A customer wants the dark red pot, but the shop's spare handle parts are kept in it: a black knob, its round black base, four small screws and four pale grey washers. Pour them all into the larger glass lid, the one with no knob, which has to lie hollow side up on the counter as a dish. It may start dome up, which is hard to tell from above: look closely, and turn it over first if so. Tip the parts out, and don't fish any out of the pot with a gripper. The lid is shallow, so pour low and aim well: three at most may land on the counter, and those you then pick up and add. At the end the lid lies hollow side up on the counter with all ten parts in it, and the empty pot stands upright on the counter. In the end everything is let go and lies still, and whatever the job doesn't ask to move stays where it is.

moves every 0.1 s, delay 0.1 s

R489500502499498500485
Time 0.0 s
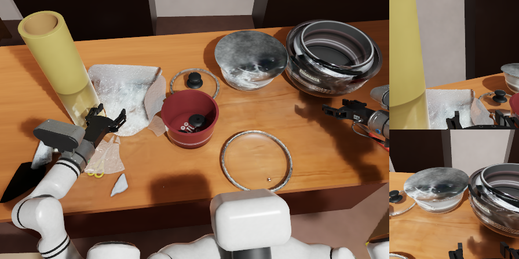C556 R598663384475557579596501529062e626660291 L441660382525525593596505473062e435679272

R478501504498496499485
R469501505497494499490
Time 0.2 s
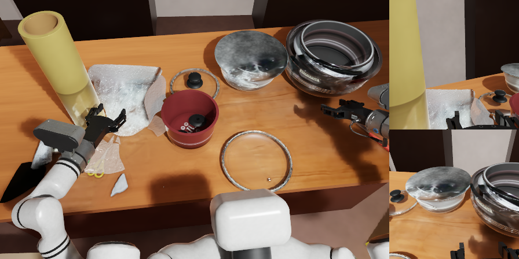C556 R595663384474558577595502531053e626660293 L441660382525525593596505473062e435679272

R465500506496494499500
R464499506496494498500
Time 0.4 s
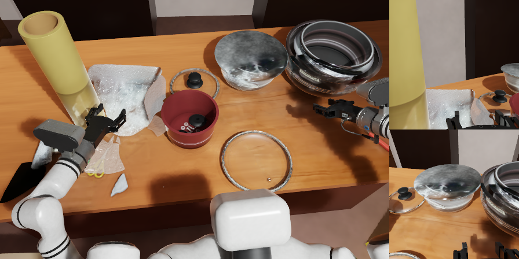C556 R588664385471560575594502535048e625658297 L441660382525525593596505473062e435679272

R478498504499496498500
R478499505499496499500
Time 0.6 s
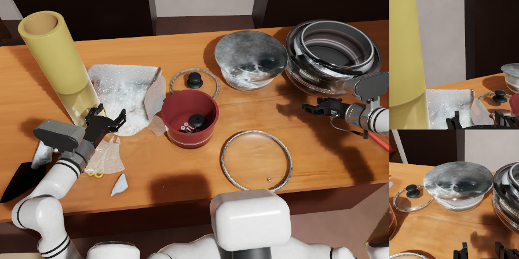C556 R581663387469562572592502539047e623656303 L441660382525525593596505473062e435679272

R470502506497495499500
R463500506496493499500
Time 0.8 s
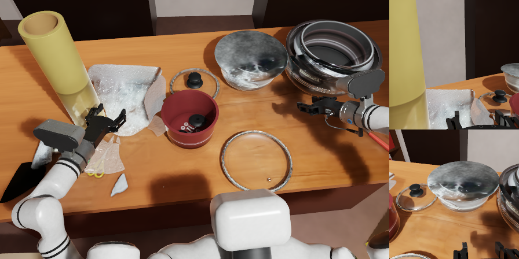C556 R577664388468563570591502541047e622655305 L441660382525525593596505473062e435679272

R477499504498496500500
R477499504498496500500
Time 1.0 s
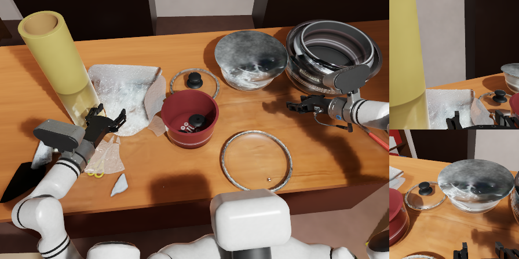C556 R570664389465565567590502545047e620653310 L441660382525525593596505473062e435679272

R469502505496495499500
R462500506496494499500
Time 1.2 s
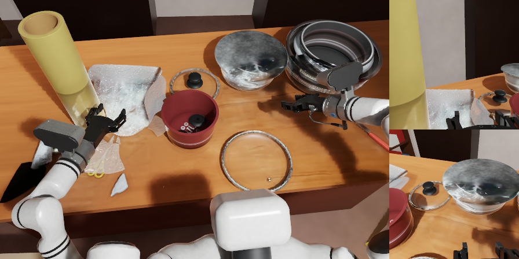C556 R566664390463567565588503547047e618651313 L441660382525525593596505473062e435679272

R476499504498496499500
R477499504498496499500
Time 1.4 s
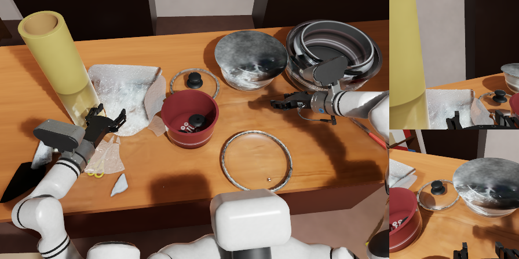C556 R559664391461569562586504550047e615649318 L441660382525525593596505473062e435679272

R470502505497495499500
R462500505497493499500
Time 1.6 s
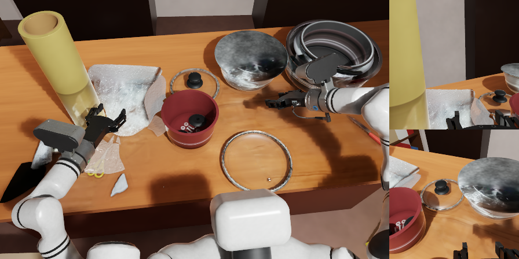C556 R554665392460570559585504552047e612648320 L441660382525525593596505473062e435679272

R476499504498496500500
R476499504498496500500
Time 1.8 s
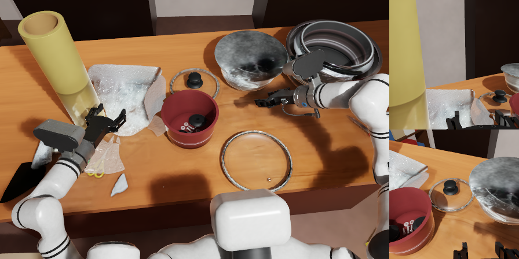C556 R548665393458572556583505556047e608646324 L441660382525525593596505473062e435679272

R469502505496495499500
R461500505496493499500
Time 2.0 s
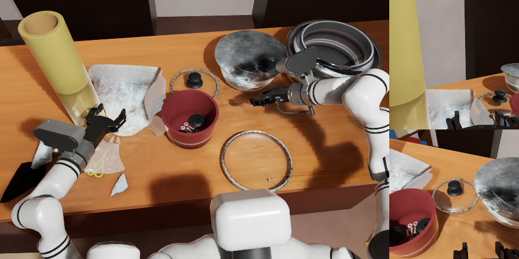C556 R543665394457573553581506558047e605644326 L441660382525525593596505473062e435679272

R475499504498496500500
R476500504498496500500
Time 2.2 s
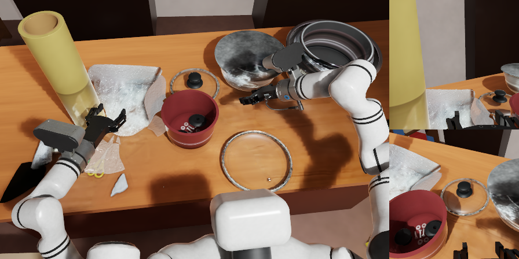C556 R535665395455574549578507562047e600641330 L441660382525525593596505473062e435679272

R470502505497495499500
R464500504497494499500
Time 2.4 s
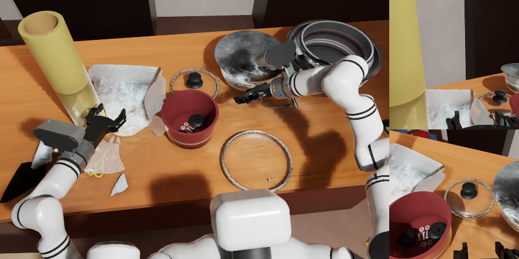C556 R532666396454576547577507563047e597640331 L441660382525525593596505473062e435679272

R475499503498496499500
R480500503498496499500
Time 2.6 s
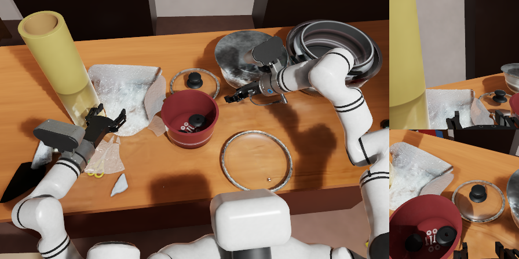C556 R525666397453577544575508566047e592637333 L441660382525525593596505473062e435679272

R481501503498496499500
R481500501498497500500
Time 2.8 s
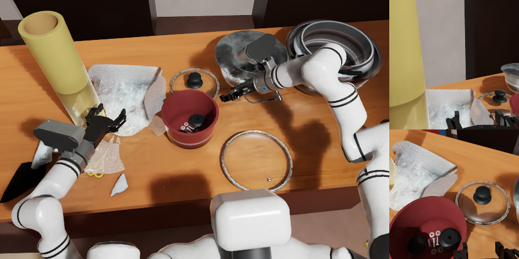C556 R522666398453578541573508568047e589635334 L441660382525525593596505473062e435679272

R484500501
R487500501499498500500
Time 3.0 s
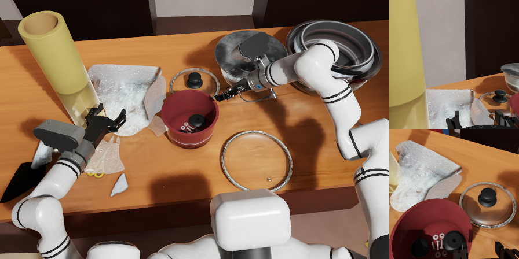C556 R518666398452578540572509569047e586634335 L441660382525525593596505473062e435679272

R490501501
R491501501499498500500
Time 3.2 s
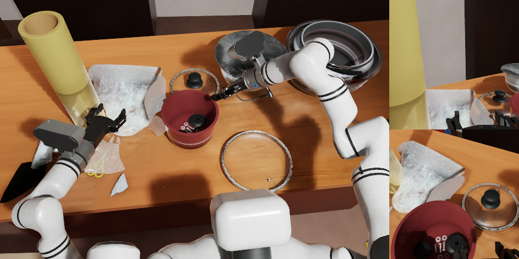C556 R516666399452578539571510569047e584633335 L441660382525525593596505473062e435679272

R491501500
R491500500499499500500
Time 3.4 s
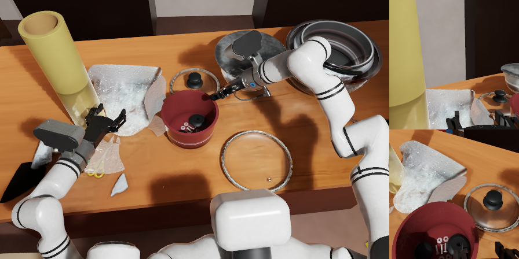C556 R515666399451579538571510570047e583632336 L441660382525525593596505473062e435679272

R492500500499498499500
R495500500
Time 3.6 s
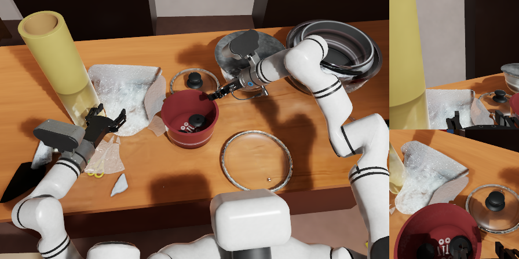C556 R513666399451579537570510571047e582631336 L441660382525525593596505473062e435679272

R497500500
hold
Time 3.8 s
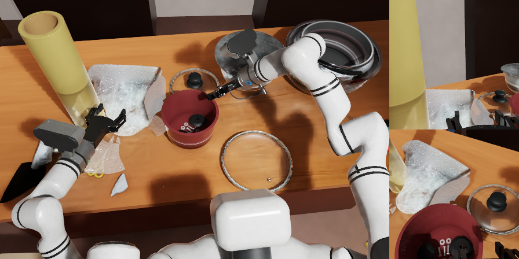C556 R512666399451579536570510571047e581630336 L441660382525525593596505473062e435679272

hold
hold
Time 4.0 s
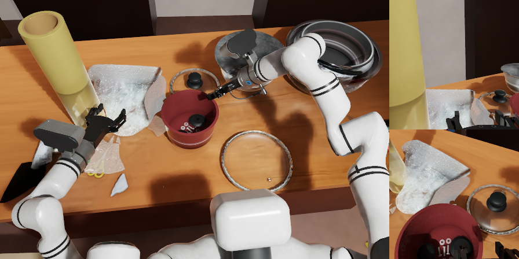C556 R512666399451580536569510571047e581630336 L441660382525525593596505473062e435679272

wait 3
R494508505
R488516510
R487524510
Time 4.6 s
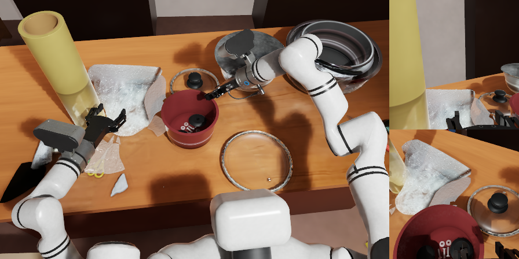C556 R511668401451579536569510572047e579631336 L441660382525525593596505473062e435679272

R488528509
R493531505
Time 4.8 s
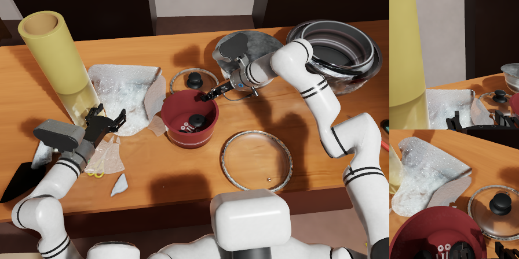C556 R508673403451579536569510572047e577633336 L441660382525525593596505473062e435679272

R498532501
R501522500
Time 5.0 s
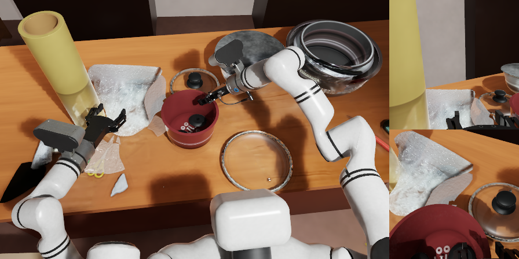C556 R506679404451579536569510572047e576636335 L441660382525525593596505473062e435679272

R501511500
R500503501500501501460
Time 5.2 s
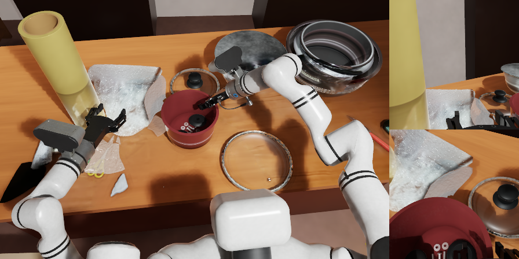C556 R506683404451580536569510572047e576638335 L441660382525525593596505473062e435679272

R501502500500501500460
R501501500500500500467
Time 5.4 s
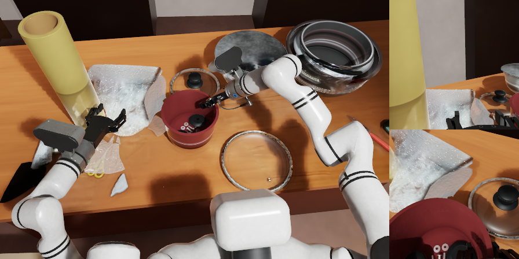C556 R506683404451579536569510571025e576639335 L441660382525525593596505473062e435679272

R501501500499500500486
R501501499499500500491
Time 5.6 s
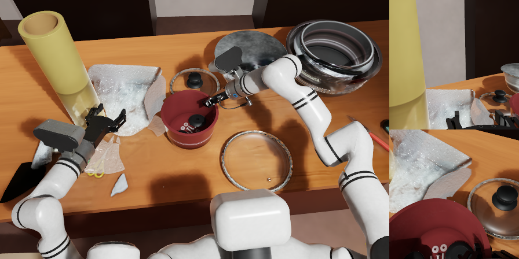C556 R506683404451579537570510571010e576639335 L441660382525525593596505473062e435679272

R501502499500500500491
R501501499500500500491
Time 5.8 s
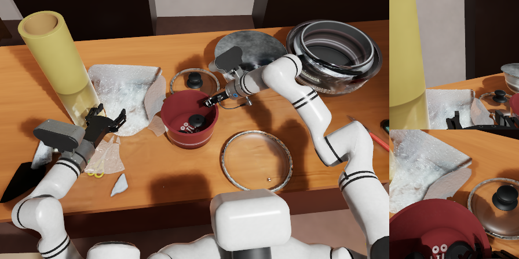C556 R506683404451579537570510571010e576639335 L441660382525525593596505473062e435679272

R502496499
R502491498
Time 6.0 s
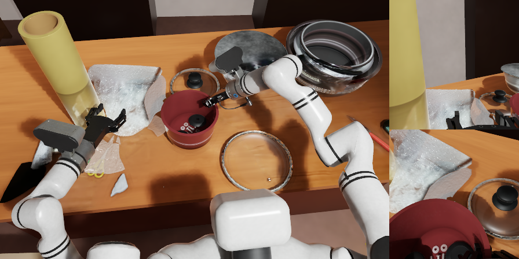C556 R507683404451579536569511571010e577639335 L441660382525525593596505473062e435679272

R503477498
R502464500
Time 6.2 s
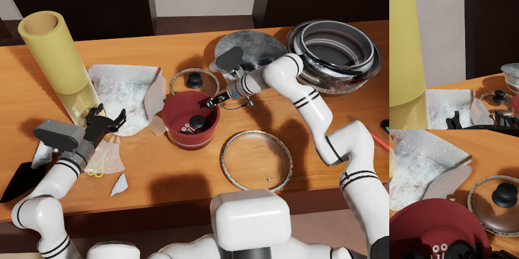C556 R508682403452580535570511571011e577637335 L441660382525525593596505473062e435679272

R501454502
R500452503502500502490
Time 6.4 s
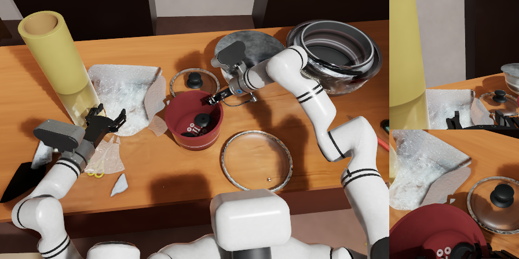C556 R509676402453581534570510571011e577634336 L441660382525525593596505473062e435679272

R497466503502500503490
R496482504502500503490
